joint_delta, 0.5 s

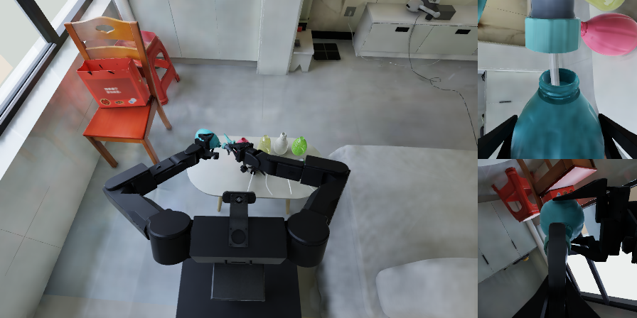R joints -62 30 88 -102 88 20 3, 483 39 270, 59 78 -22, -67 62 42, 11. L joints 53 -47 -76 95 -10 -6 -16, 537 141 226, 78 -52 -36, -40 3 -92, 78. Camera -168 -9 1261, 50 1 -86, 1 -100 -1

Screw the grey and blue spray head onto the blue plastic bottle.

R501493500503501499499489 L500500500500500500500484
